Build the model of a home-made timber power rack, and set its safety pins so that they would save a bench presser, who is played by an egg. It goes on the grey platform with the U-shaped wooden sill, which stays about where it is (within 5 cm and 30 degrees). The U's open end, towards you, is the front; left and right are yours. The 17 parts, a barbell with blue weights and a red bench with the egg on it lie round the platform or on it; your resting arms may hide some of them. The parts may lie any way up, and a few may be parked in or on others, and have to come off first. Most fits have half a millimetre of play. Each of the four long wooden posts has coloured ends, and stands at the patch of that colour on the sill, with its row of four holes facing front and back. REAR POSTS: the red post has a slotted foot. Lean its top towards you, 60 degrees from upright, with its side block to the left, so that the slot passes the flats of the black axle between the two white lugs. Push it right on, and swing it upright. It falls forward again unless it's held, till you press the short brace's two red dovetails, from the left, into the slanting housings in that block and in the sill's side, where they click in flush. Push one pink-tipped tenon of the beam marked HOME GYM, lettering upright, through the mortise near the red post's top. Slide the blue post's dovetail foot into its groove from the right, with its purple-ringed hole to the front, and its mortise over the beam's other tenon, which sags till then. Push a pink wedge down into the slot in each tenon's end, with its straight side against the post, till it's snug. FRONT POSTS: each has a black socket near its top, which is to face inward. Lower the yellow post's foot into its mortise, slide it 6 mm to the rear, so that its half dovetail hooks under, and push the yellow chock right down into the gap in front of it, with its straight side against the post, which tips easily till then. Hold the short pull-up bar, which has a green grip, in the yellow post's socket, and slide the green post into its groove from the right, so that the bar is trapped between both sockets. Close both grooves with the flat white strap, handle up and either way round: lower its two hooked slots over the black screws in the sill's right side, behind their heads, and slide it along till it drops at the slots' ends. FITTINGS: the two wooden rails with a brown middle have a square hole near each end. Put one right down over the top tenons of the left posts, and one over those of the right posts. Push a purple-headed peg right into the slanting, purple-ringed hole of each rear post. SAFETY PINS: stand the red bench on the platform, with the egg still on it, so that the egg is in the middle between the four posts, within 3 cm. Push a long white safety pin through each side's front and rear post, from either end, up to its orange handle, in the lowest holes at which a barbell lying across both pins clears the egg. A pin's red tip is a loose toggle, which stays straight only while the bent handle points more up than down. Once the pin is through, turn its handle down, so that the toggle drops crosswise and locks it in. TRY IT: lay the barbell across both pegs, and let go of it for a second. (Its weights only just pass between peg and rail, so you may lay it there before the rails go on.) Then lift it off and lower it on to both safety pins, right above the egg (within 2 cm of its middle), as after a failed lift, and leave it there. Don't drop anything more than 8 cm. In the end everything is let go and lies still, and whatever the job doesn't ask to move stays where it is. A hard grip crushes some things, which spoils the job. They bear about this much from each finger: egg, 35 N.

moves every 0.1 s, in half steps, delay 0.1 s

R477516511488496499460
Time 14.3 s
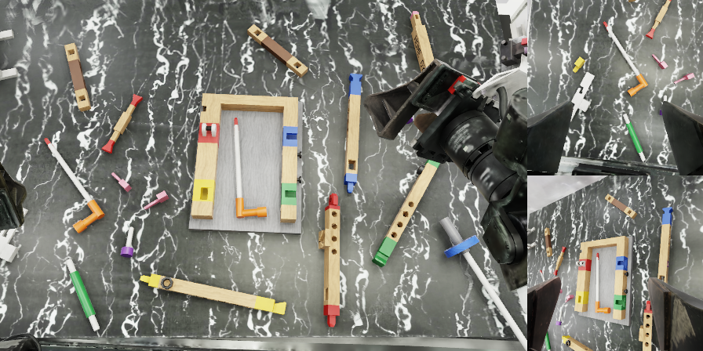C570 R546633325472540587583556500090 L412644299495565576599495511091

R453534522476494495460
R445538529472492493460
R437534529470492492474
R441526525473494489479
R445520523475496489490
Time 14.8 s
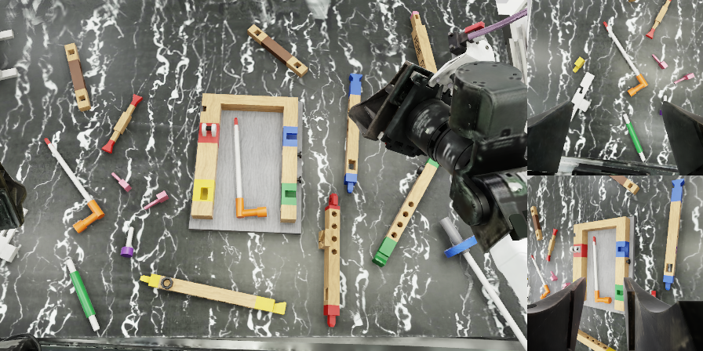C570 R535644329468559574585552495027 L412644299495565576599495511091

R439530519475494487500
R441538513473494483500
R440538511473494483500
R438540505473494481500
R440544501475494479500
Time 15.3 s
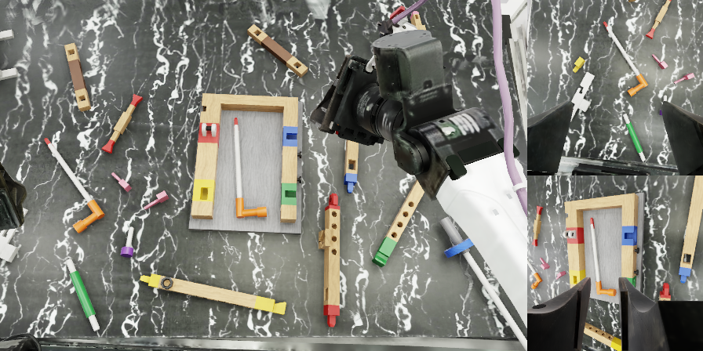C570 R523653331469573561590544493027 L412644299495565576599495511091

R442544497475494479500
R442548493477494477500
R441550489477494475500
R443550485477494473500
R445552479479492473500
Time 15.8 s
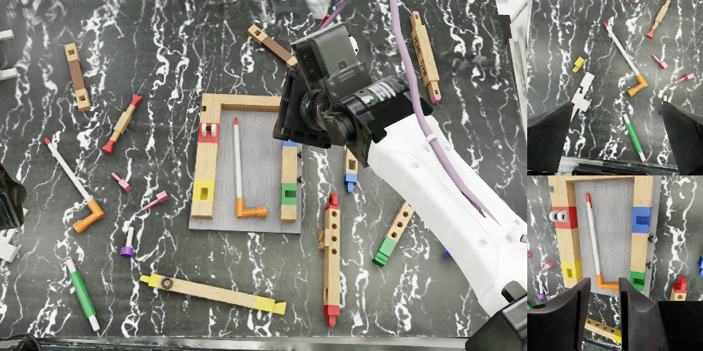C570 R509665329476586545595530493027 L412644299495565576599495511091

R449552475479492471500
R455554472481492471500
R456554470482492469500
R464550470484492471500
R473544471487494473500
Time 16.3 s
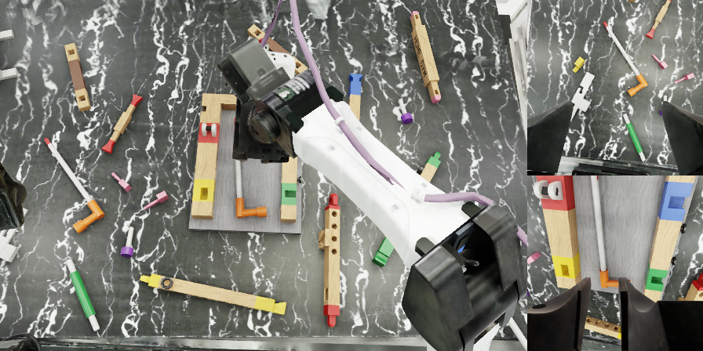C570 R497678324486594532599515499027 L412644299495565576599495511091

R481534477489494477500
R489520485493498480500
R495516490495498484500
R500512492497500486500
R500512494499498488500
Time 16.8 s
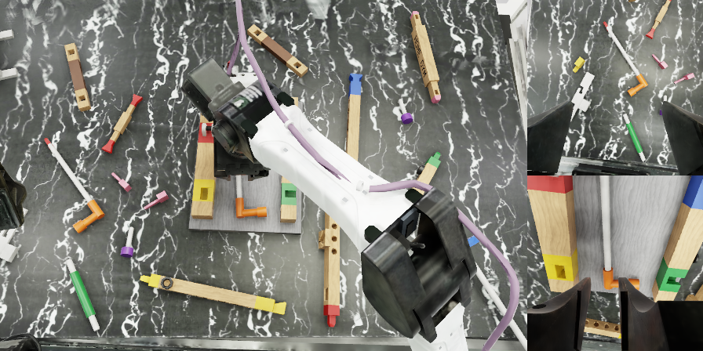C570 R494685320494597525600506502027 L412644299495565576599495511091

R498512496499498488500
R496510498499498490500
R496512498499498490500
R498512498499500490500
R500506498502500492500
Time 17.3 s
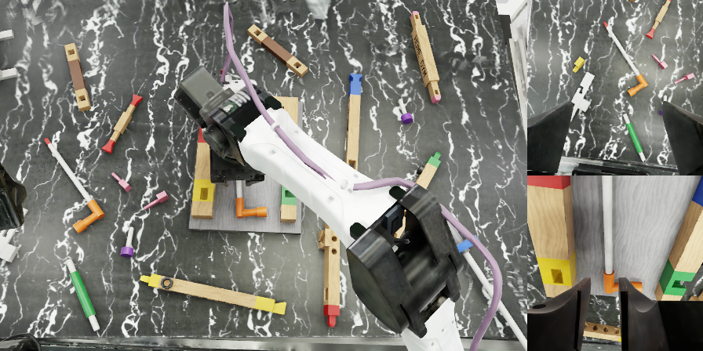C570 R493689319497597523600502503027 L412644299495565576599495511091

R500500500502500492500
R502494502502500494500
R502494502502500494500
R502494502
R502494502
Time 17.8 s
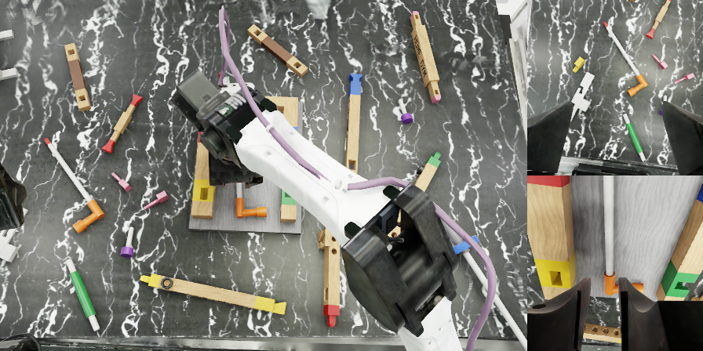C570 R492689319498597523600502503027 L412644299495565576599495511091

R502496502
R504498500
R504500498
hold
hold
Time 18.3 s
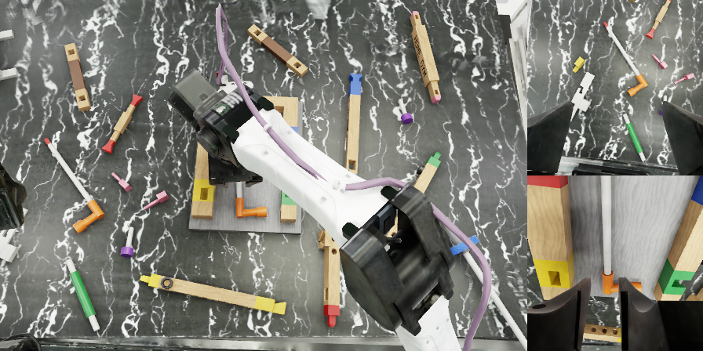C570 R493688319500597524600499503027 L412644299495565576599495511091

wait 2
R500512506
R501522510
R501532512
R499536514
R499532512
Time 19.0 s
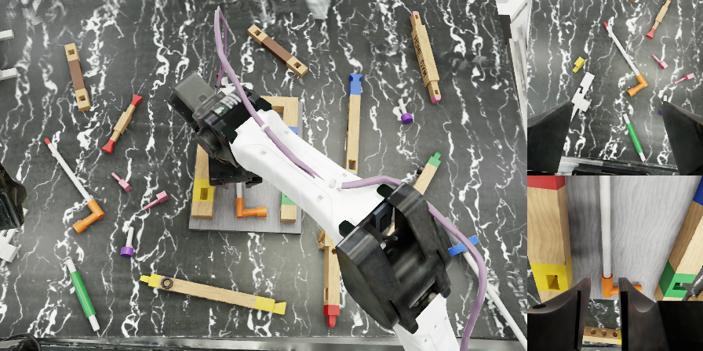C570 R492691319501597523600499503027 L412644299495565576599495511091

R500530508
R504530506
R506530504
R508534504
R508536504
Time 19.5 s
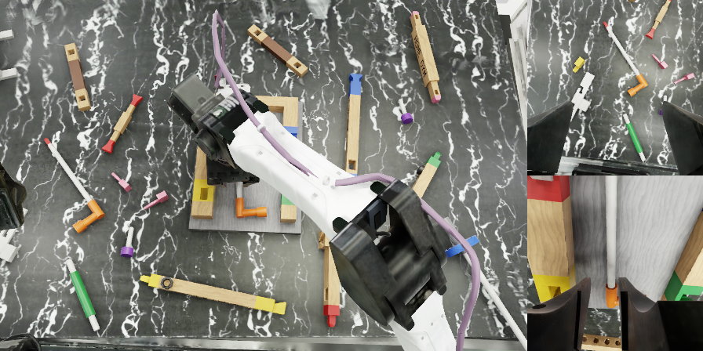C570 R491693320500597524600500503027 L412644299495565576599495511091

R510534503
R510530501
R510524501
R510520501
R510518501
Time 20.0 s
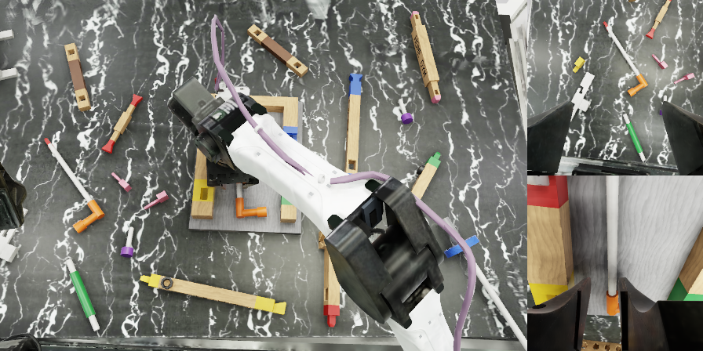C570 R491695321499597524600500503027 L412644299495565576599495511091

R512518501
R512518499
R512516499
R508508502
R502502502
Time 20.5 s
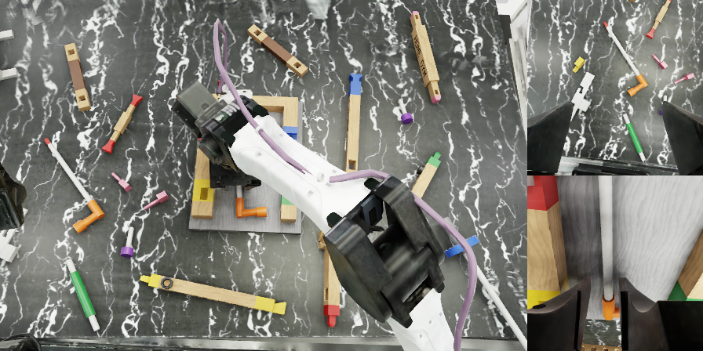C570 R493698320500597524600499503027 L412644299495565576599495511091

hold
hold
R498498498500500502473
R500498498500500500473
R500498498500500500483
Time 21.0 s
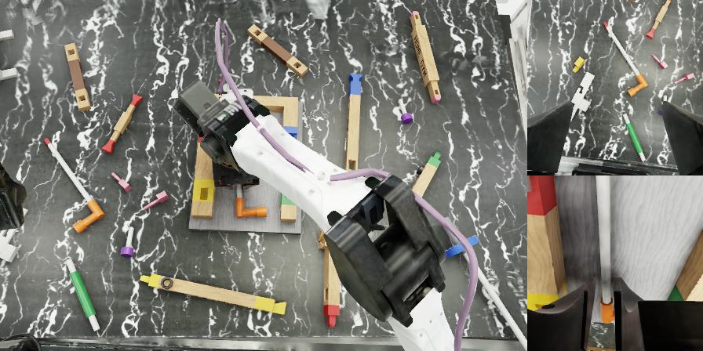C570 R493698321500597524600499504008 L412644299495565576599495511091

R498498498500500502493
R498498498500500502493
R498496498500500502493
hold
hold
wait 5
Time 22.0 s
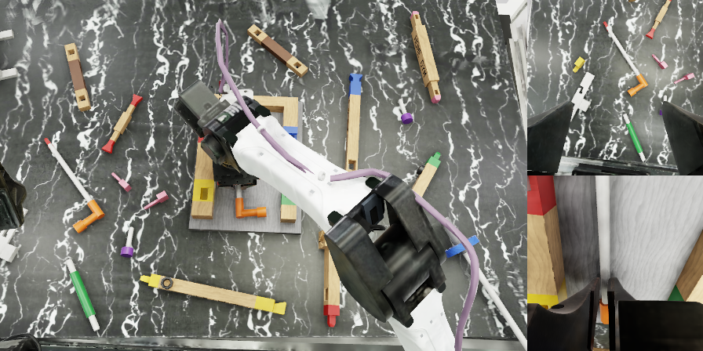C570 R493698320500597524600499504008 L412644299495565576599495511091

hold
R500478500
R500458500
R512432503500502500493
R524408507500504502493
R547398514502508506493
R567394521505512510493
R581398522507514512493
R567428511502510506493
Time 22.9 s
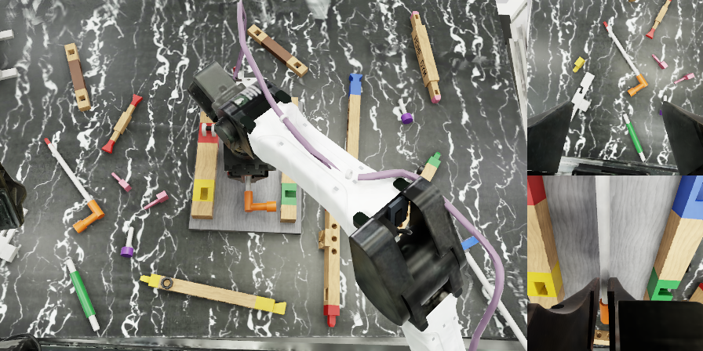C570 R501686323497597524600503498008 L412644299495565576599495511090

R568452501500508504493
R570468496498508502493
R584470494498510502493
R564462507502508504493
R567458511506510506493
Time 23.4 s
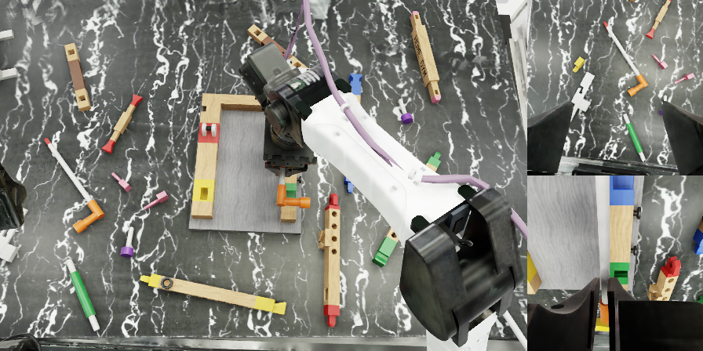C570 R516681322498598521599504489008 L412644299495565576599495511090

R568464505508510506493
R584474496504512504493
R564474503506510504493
R565474511508510504493
R564482505510510501493
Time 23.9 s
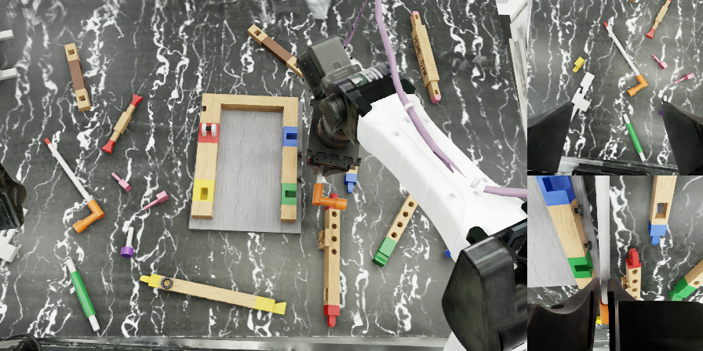C570 R531678321498598522598506479008 L412644299495565576599495511090

R580488496508512500493
R564484501508508500493
R566484505510510499493
R566490503510510499493
R580498492506512498493
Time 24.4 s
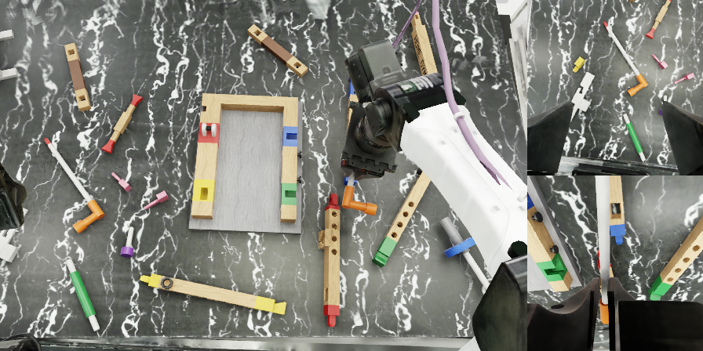C570 R542679318500598522596506472008 L412644299495565576599495511090

R566494499506510498493
R564494501508510498493
R566500497508510496493
R579506488506512494493
R566500495506510496493
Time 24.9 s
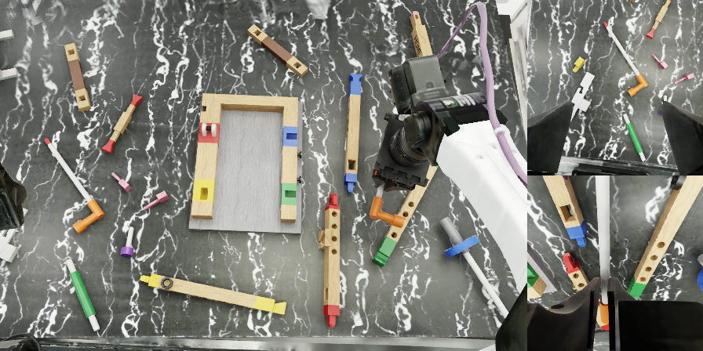C570 R558682313504598520592505462008 L412644299495565576599495511090

R568502497508510494493
R568508497508510492493
R581514488506512492493
R568508495506510492493
R570510498505510490493
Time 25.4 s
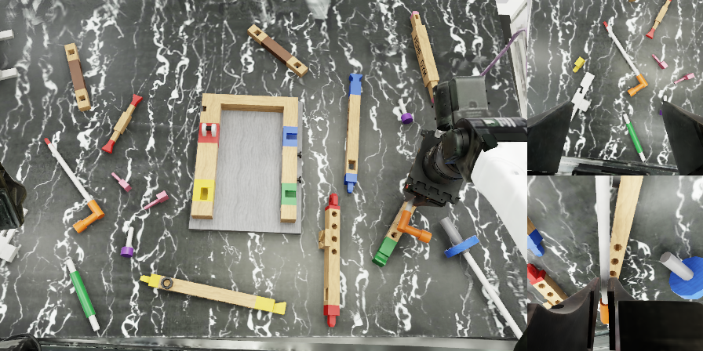C570 R570686308506598519589503454008 L412644299495565576599495511090

R572512498505508490493
R580518494503510488493
R574512496503510488493
R562512503505506490493
R551512509505502490493
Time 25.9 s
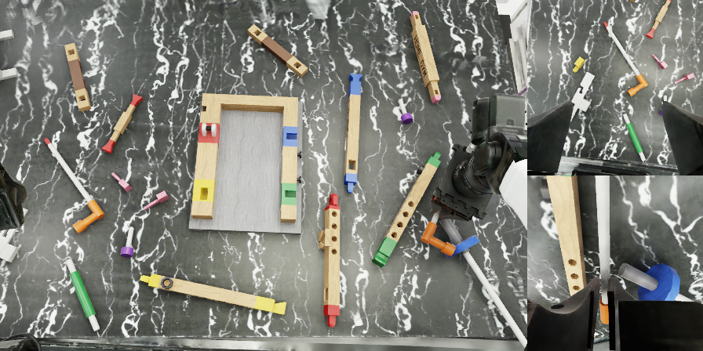C570 R581691305510598518585501447008 L412644299495565576599495511090

R549514510505502490493
R547514510506502492493
R541512512504502492493
R535512510502502492493
R531512512502500492493
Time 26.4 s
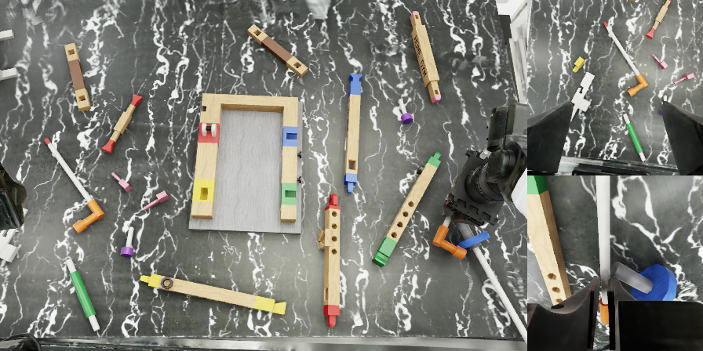C570 R586692304511597519584501446008 L412644299495565576599495511090

R531516510500500494493
R532518506500502494493
R530518506500502494493
R524514505498502494493
R518512505498500494493
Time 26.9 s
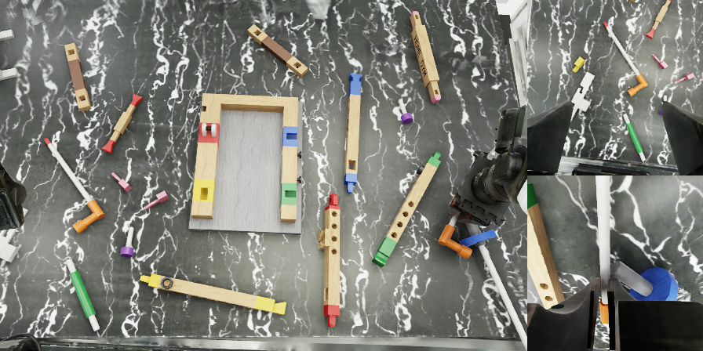C570 R589694305512597521583501445008 L412644299495565576599495511090

R514508505
R514506505
R514506505
R514506505
R514506505
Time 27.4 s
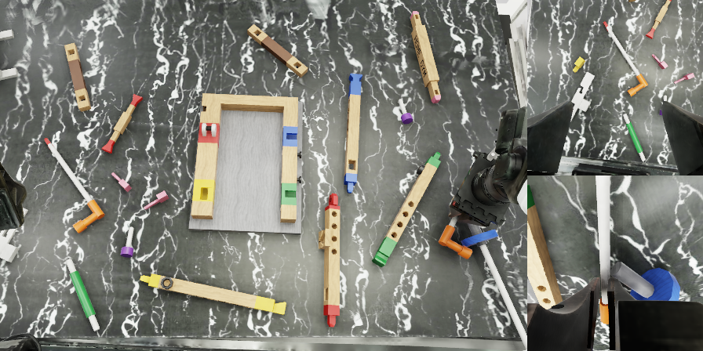C570 R589695305512597520584500445008 L412644299495565576599495511090

R512502505
R510496507
R506494508
R504494508
R502494508
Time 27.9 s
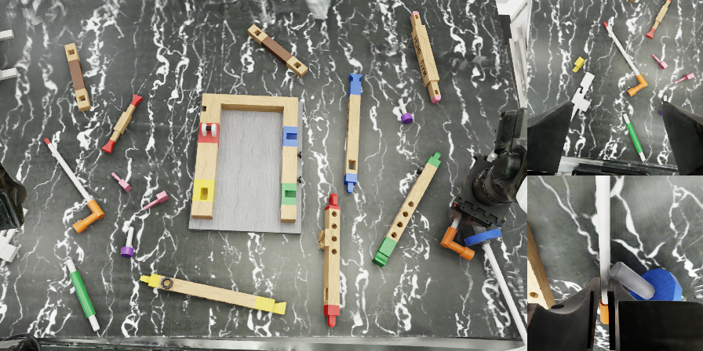C570 R590696304514597519583498445008 L412644299495565576599495511090

R500494508
R500494508
R500494506
R500496502
R498500500
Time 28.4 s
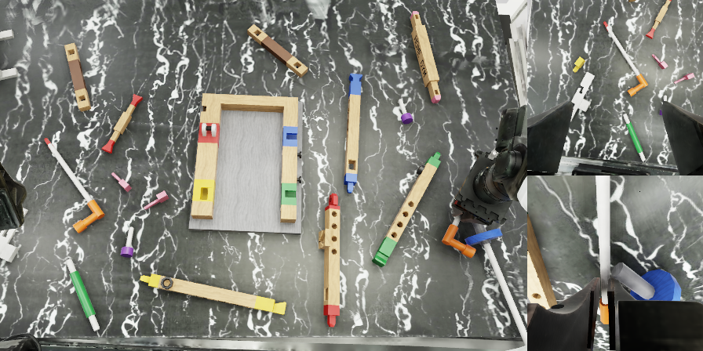C570 R591695306515597520583498445008 L412644299495565576599495511090

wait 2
R500508498
R500514500500500504493
R500518498
R500522498
R496524496498498506493
R494528494498496506493
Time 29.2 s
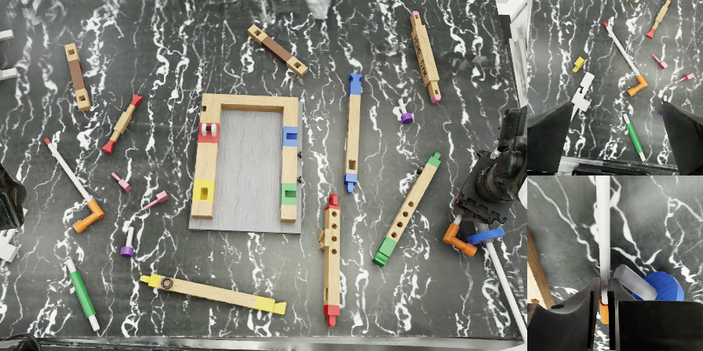C570 R592696306515597520583499444008 L412644299495565576599495511090

R492526492498496506493
R490522491498498506493
R487518489498498506493
R487518485496498506493
R487518485496498506493
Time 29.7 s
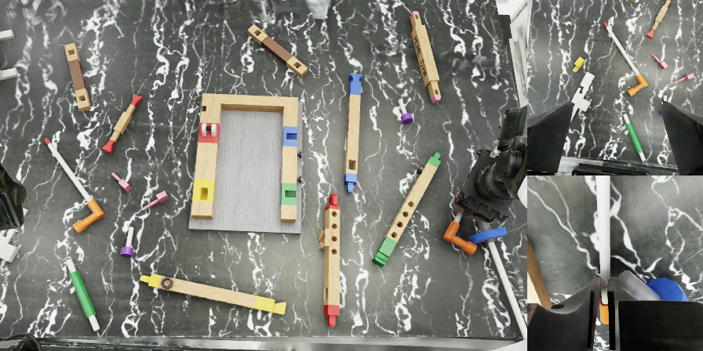C570 R593698307515597521583499445008 L412644299495565576599495511090

R487518485496498506493
R487516485496498504493
R489512489
R494506494
R496502498
